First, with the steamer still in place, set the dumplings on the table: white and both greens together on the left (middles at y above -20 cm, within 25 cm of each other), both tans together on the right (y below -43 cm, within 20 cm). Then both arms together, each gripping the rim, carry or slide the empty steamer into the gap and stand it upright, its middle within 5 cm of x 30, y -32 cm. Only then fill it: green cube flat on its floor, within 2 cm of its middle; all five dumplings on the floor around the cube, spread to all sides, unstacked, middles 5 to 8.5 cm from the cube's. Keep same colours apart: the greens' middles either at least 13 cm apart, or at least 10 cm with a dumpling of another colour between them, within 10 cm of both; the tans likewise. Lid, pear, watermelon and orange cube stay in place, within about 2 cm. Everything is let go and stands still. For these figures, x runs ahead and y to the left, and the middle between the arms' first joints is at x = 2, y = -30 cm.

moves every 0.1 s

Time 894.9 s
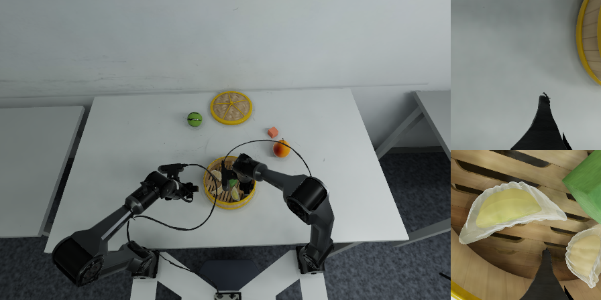C559 R515741356512598516495485599053 L456719335515596525599483503053

R499485498500499501500
R499471496500497502500
R497460491500492506500
R494453486500488510500
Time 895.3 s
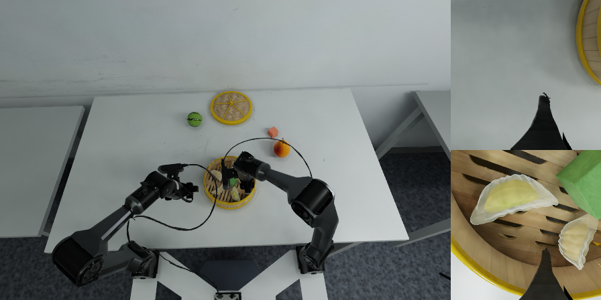C559 R515734355508598518490483598053 L456719335515596525599483503053

R491455479500486513500
R491459474500485513500
R492464470500485513500
R492465468500485512500
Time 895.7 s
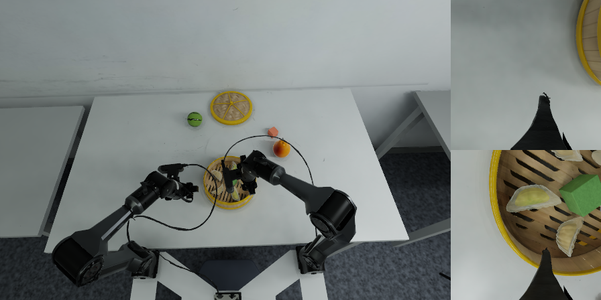C559 R512721348491598518477480595053 L456719335515596525599483503053

R494476477500490508500
R497486486499494505500
R499495493499498502500
R500497495
